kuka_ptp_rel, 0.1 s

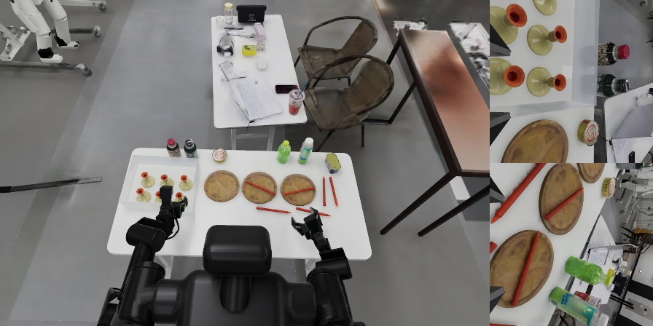R joints 23 -22 -3 -108 1 11 19, 433 -277 103, 87 29 -40, 41 -87 27, 84. L joints 11 24 1 -123 39 54 21, 467 281 139, 80 -1 -60, 0 -100 2, 59. Camera -109 -12 1338, 55 0 -84, 3 -100 2

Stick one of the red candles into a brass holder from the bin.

R: PTP_REL {A1 -3.01, A2 -3.46, A3 2.68, A4 -1.20, A5 2.04, A6 5.31, A7 2.43}
R: GRIP(67.1)
L: PTP_REL {A1 -0.92, A2 0.15, A3 -0.10, A4 0.63, A5 0.17, A6 0.65, A7 -0.03}
L: GRIP(58.4)
